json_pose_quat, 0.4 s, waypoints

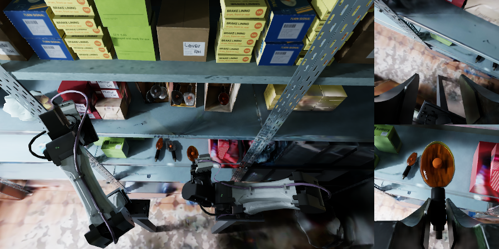R 153 -56 312, 92 23 -32, 22 -97 -6, 21. L 201 369 472, 67 29 -68, 41 -91 1, 59. Camera -163 -20 1143, 54 1 -84, 2 -100 1
{"right": {"position": [0.153, -0.056, 0.312], "rotation": [0.090, -0.808, -0.072, -0.578], "gripper": 0.021}, "left": {"position": [0.201, 0.369, 0.472], "rotation": [0.080, -0.897, -0.193, -0.390], "gripper": 0.059}}

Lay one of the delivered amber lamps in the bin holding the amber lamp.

{"right": {"position": [0.194, -0.102, 0.399], "rotation": [0.026, -0.820, -0.087, -0.565], "gripper": 0.000}}
